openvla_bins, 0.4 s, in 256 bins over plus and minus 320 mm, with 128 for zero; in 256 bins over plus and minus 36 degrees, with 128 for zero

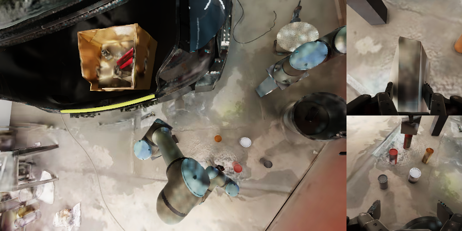R 829 151 740, -33 25 91, -43 -90 10, 87. L 288 402 1101, -11 -1 99, 87 -49 9, 50. Camera 1444, -27 -9 -96

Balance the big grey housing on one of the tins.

128 128 128 128 128 128 255 129 127 132 128 128 128 31
